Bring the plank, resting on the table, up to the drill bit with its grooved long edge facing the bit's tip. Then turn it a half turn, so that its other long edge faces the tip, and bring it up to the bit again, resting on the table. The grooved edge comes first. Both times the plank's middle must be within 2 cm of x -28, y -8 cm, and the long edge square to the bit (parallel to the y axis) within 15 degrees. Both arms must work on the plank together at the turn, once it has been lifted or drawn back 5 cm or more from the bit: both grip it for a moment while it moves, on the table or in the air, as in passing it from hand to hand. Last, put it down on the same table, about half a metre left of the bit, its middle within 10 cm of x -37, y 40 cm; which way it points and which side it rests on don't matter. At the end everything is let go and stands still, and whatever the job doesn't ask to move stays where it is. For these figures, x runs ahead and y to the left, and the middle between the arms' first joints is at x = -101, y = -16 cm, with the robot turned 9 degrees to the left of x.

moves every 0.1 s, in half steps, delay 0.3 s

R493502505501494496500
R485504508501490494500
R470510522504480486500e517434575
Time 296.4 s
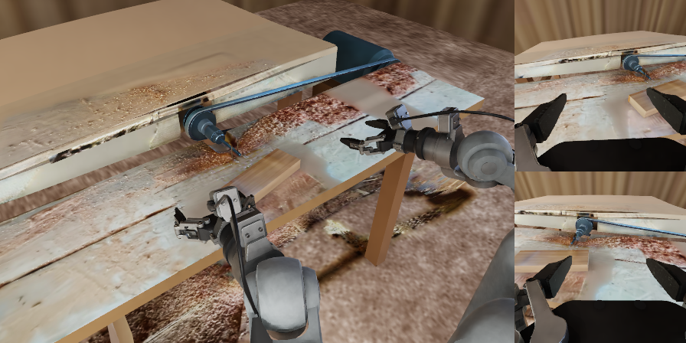C538 R556636466432525569571498570101e690648389 L473633400456526586588496547100e512651252

R455516528503468480500e517406602
R455516542508462473500
R449518541508460473500
R453520543506460473500
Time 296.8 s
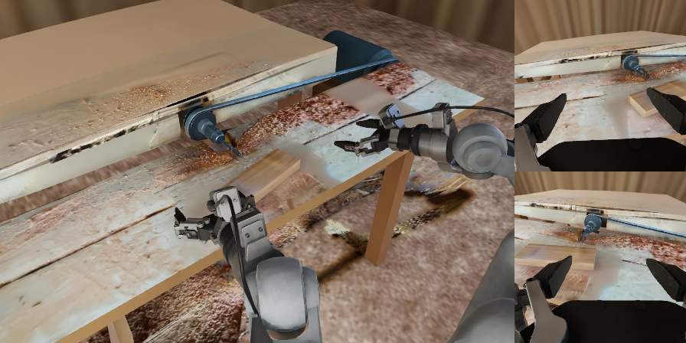C538 R550638467425529560561493579101e691641397 L473633400456526586588496547100e512651252

R455518542506460473500e453434582
R461516543506462473500e446436579
R463516541508460473500
R462516535506460473500
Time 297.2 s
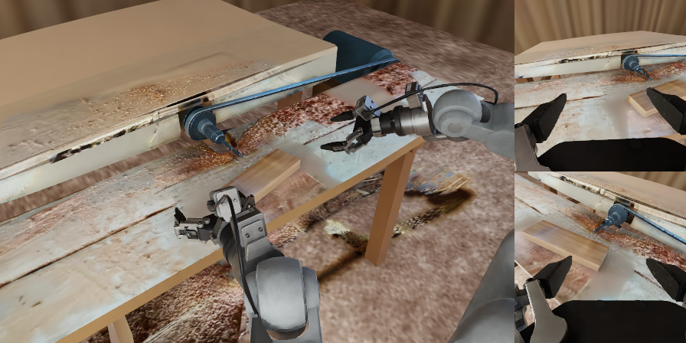C538 R538643472417543536530480593101e686628415 L473633400456526586588496547100e512651252

R463516533506460475500
R465514529506460475500
R470518528506460473500
R472516522506460475500
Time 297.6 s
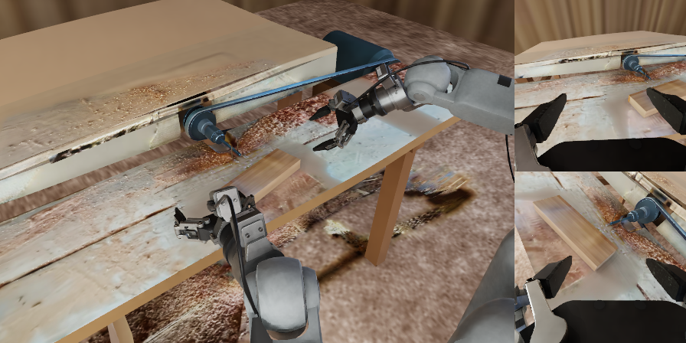C538 R530647476420559511494473596101e672618428 L473633400456526586588496547100e512651252

R477516521506460475500
R481518519506460473500
R483518518506462473500
R488516514504468476500e386436505
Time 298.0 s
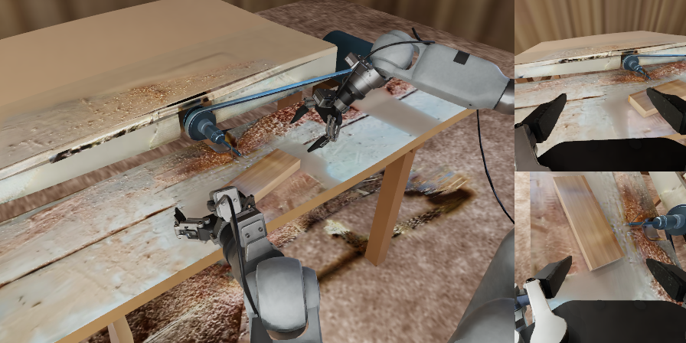C538 R523652477432573490458474587101e650610438 L473633400456526586588496547100e512651252

R494514513503472478500e395440496
R502510516504482484500
R500504512503492490500
R505504509
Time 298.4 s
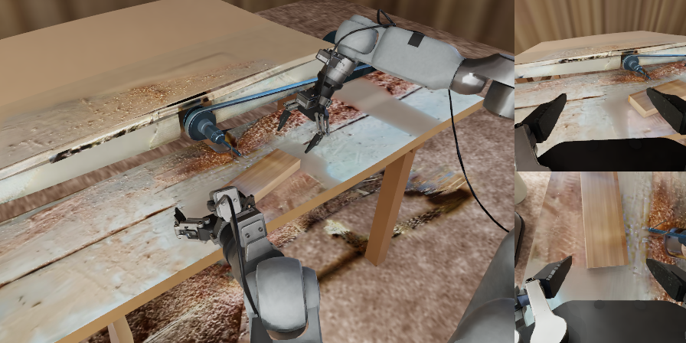C538 R519656477452584475431481570101e627600440 L473633400456526586588496547100e512651252

R501500504
hold
hold
R498508500
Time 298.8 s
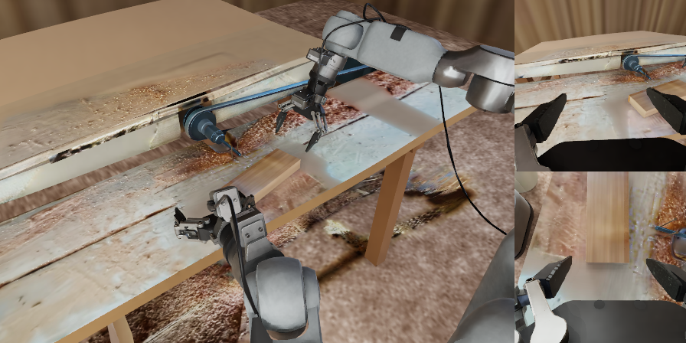C538 R519657478458587473426484565101e617595439 L473633400456526586588496547100e512651252

R494518499
R487540492
R482556487
R482556485e488510496
R485548490e488504496
R494534497
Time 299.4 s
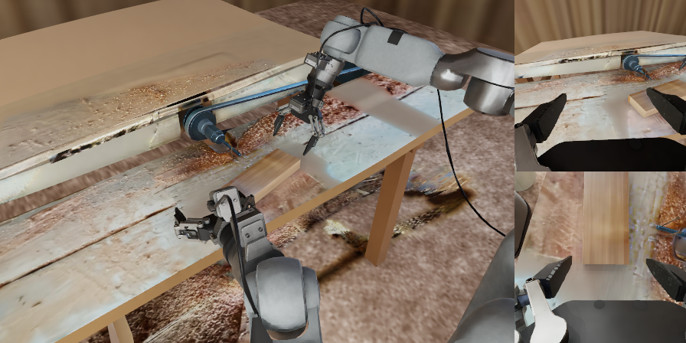C538 R517661478458587474426484565101e616596439 L473633400456526586588496547100e512651252

R494520497
R497512495
R499506496
hold
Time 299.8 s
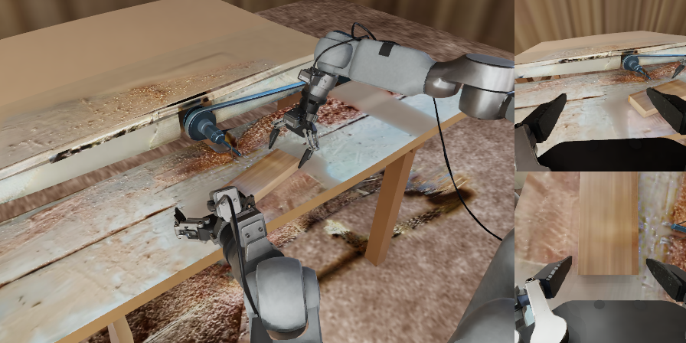C538 R515669476459587474425484565101e613598438 L473633400456526586588496547100e512651252

hold
hold
R498502498500502500460 L499504504498498500500
R498500498500502502460 L501506508496498497500
R502500498500500500460 L503512519491496495500e463490529
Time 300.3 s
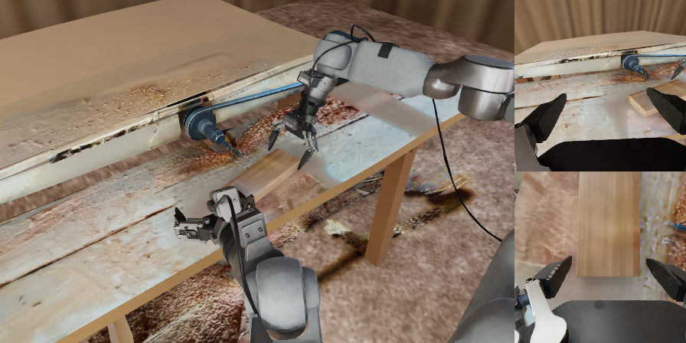C538 R515670476459587474426484565101e613599438 L473633400456526586588496547100e512651252

R502500500498500500460 L502518525487494494500e451490545
R502500502498506502460 L505520533483494495500
R503500505498512502460e529490508 L505524537481492491500
R505500505488518512490e547502511 L508524544481492489500e421462581
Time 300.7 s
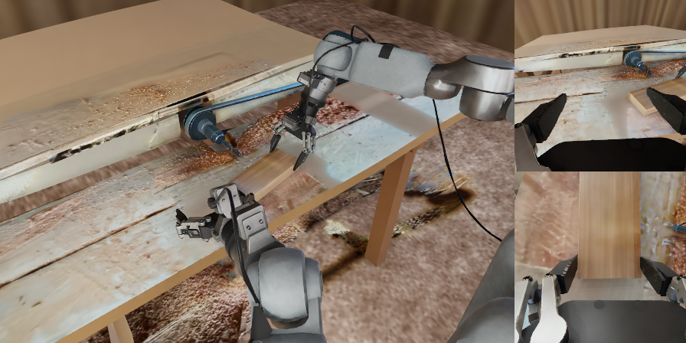C538 R514670476458587474426484565083e614599438 L473635402454531583587496550100e508651257

R509500507481520519490 L503524545477492492500e414448586
R509500509473520530490 L501526547477490492500
R503500509472518536490 L501524547477490492500
R500500510472516538490 L505526545479492491500e463466596
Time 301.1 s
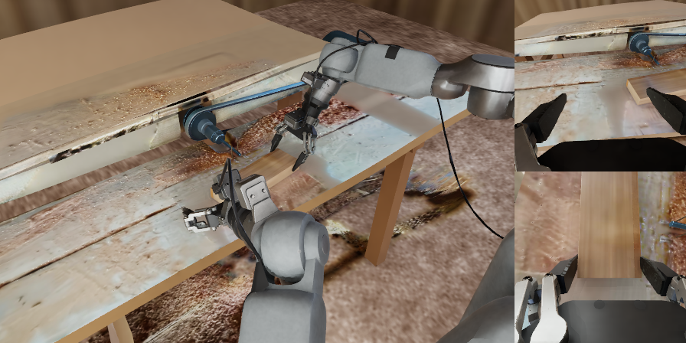C538 R514670476451583473433484573083e619600439 L474642409452547574583497556100e497649273

R498500512474514539490 L500522542481492493500
R495502519484520524490 L501520536483492493500
R492504527492524511490 L501520533485492494500e482468566
R490502523499516504490 L499512522490494497500e475460543
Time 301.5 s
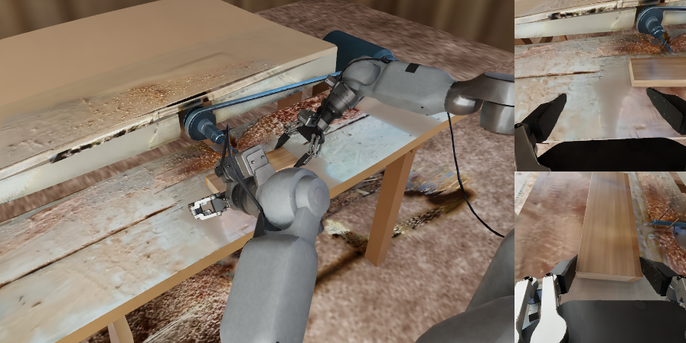C538 R515669477428560465446484583082e628609439 L475648417451562561579501562100e488642291

R491504517500510502490 L496506516492498499500
R494504511 L499504508
R499504506 Le493490505
R499504504 Le494490501
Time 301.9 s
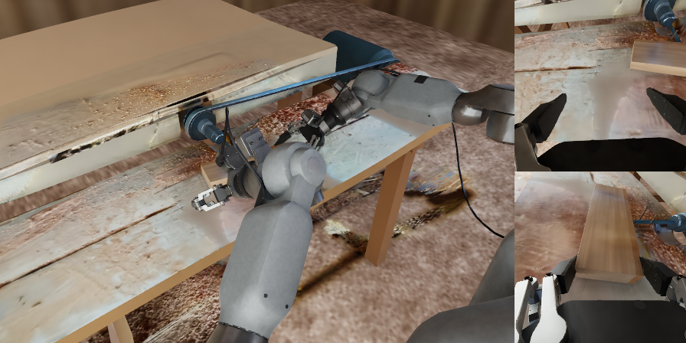C538 R513669482419552471458484589082e632614438 L475651423451569553576504565100e485637303

R499504504
R499504504
R499504504
R499502504
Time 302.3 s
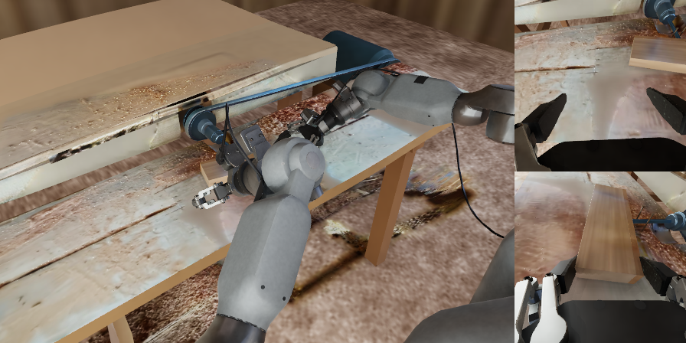C538 R513669483419552472459484590082e632614438 L475651424451570552576505565100e484636304

R502502502
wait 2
R503498490500504498490 L504502503498498500500
R505494479500510498490 L509504505496496499500
R507490442500518500490 L522506517492492497500e443386540
R507484412500526502490 L527506522486490496500e432330561
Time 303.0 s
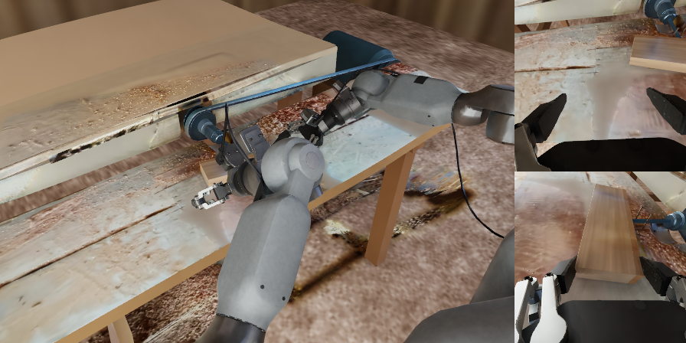C538 R513669483419552474461484591082e634614437 L475651423451570552576505565100e483633305

R502486383500532502490 L513498522484490502500
R492486363500534502490 L518502527484488502500
R482486354499532504490 L526506528484488500500e507374588
R479488357497534504490 L522502528484490500500e520394582
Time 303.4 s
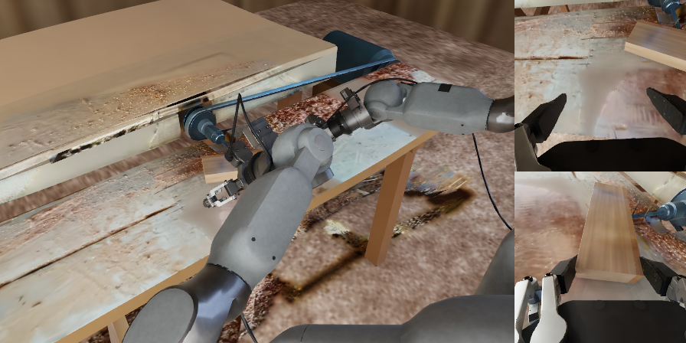C538 R515669477416553493482484597082e653616435 L480654426452576544572505570100e476614314

R474488367497536504490 L516500527484490498500
R467488372497536504490 L520504525486488498500
R458490374495536503490 L523506524486488498500e539442565
R457496382495538503490 L521504523488490498500
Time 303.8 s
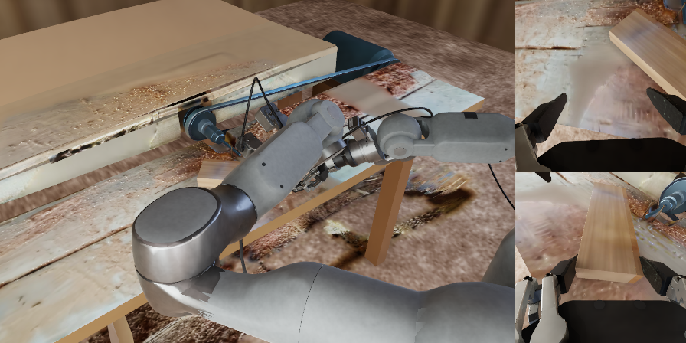C538 R514668458418553522514482597083e665624429 L487657431452582530566512574100e478592330

R458498401497532504490e399568471 L513502522490492499500
R462504415495526503490e404542479 L514506516490492497500e531472539
R472500445498516502490 L508502511494496499500e524474528
R478502460498508502490 L502496510
